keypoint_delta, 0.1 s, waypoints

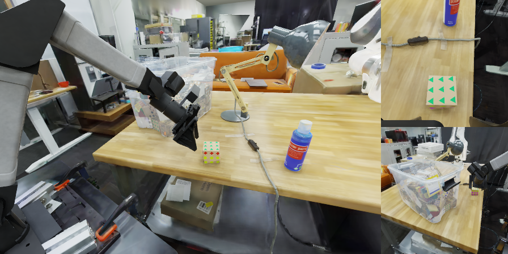R -6 315 466, 74 67 -12, -12 -4 -99, 74. Camera 391, -3 48 88, 100 6 0

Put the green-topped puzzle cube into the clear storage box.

R524514501500499496501500505
